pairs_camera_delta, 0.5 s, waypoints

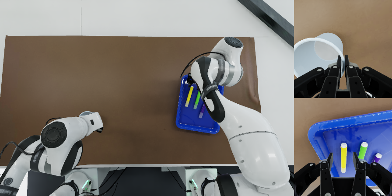R 273 -66 819, -12 39 91, 95 31 -1, 49. L -270 132 727, -4 9 100, 92 40 0, 8. Camera 870, 3 -10 -99

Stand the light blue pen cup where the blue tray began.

R: position x=+1 y=+1 z=-5 rotation rx=+0.1 ry=-0.1 rz=-0.1 grip=-1 | L: position x=-82 y=-100 z=+11 rotation rx=-0.2 ry=-0.7 rz=-17.9 grip=-8
